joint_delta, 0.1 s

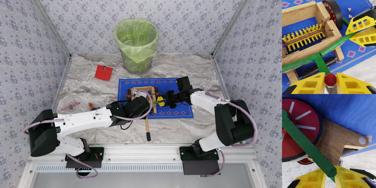R joints 16 89 44 -18 -42 95, 277 -110 86, 14 74 -66, -90 -18 -40, 10. L joints -64 83 54 -21 -19 -38, 218 -14 146, 57 -40 -72, -39 -90 19, 12. Camera -112 -2 853, 50 0 -87, 0 -100 -1

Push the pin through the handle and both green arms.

R500500500500500500490 L487501494506493492488
